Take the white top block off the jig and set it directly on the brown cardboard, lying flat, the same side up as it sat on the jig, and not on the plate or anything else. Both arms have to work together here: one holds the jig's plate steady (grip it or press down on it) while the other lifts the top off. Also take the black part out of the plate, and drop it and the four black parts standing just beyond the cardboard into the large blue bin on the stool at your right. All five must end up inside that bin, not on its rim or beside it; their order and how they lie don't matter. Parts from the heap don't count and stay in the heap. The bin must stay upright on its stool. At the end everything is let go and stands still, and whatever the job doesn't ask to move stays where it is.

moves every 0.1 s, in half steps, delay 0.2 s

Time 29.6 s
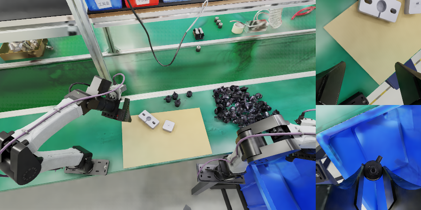C557 R638679303515592536598492479032 L459678347549582530584465457086

R470520488495500520527
R466520491496500521523
R466520491496500521500
R466520491496500521500
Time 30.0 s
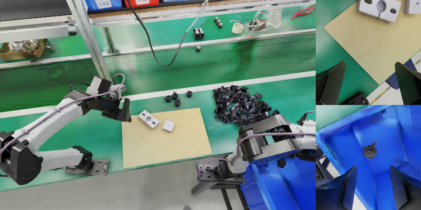C557 R639679302516592535597491479058 L459678347549582530584465457086

R469518493496500518500
R475512494498500515500
R482508496498500511500
R488504497499500506500
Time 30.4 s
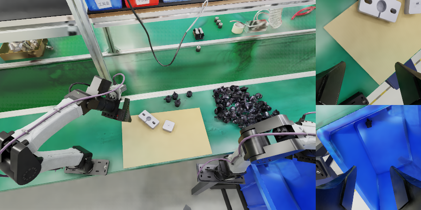C557 R636681301509594534598498479058 L459678347549582530584465457086

R494502499
hold
hold
hold
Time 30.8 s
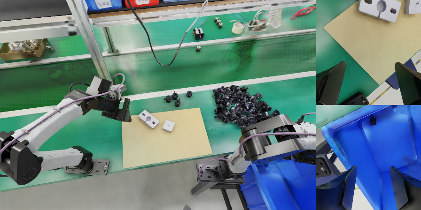C557 R634681301507594533598500479058 L459678347549582530584465457086

R501500506
R503500514
R508502529497500501500
R511502547
R516500569496500500500
R523498585495502497500
R527496601495504492500
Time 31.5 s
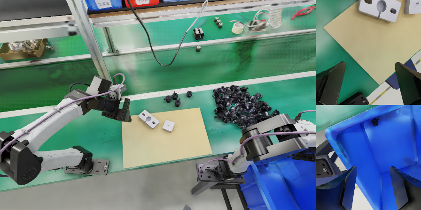C557 R633682306503595531598503483058 L459678347549582530584465457086

R522498617495506492500
R515498633496508491500
R502498649497510489500
R487498663501512487500
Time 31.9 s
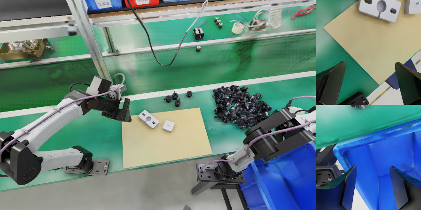C557 R634683323501596527599503488058 L459678347549582530584465457086

R467500672504514486500
R449500680508516486500
R429500684512518488500
R410500684516518489500
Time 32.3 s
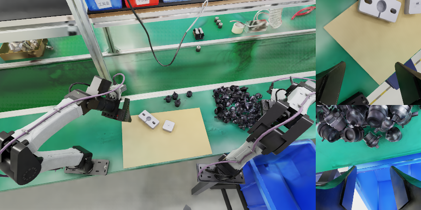C557 R625684349502597524600500493058 L459678347549582530584465457086

R387500680521520489500
R368500670523520493500
R352500660525520494500
R342498647527520498500
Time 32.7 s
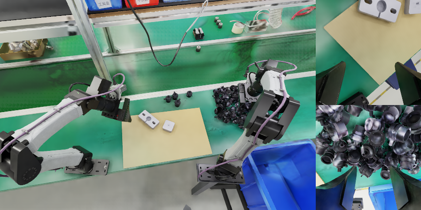C557 R604686374504596527600497495058 L459678347549582530584465457086

R335498631529520502500
R333498611530520504500
R338496596529520506500
R347494582528518508500
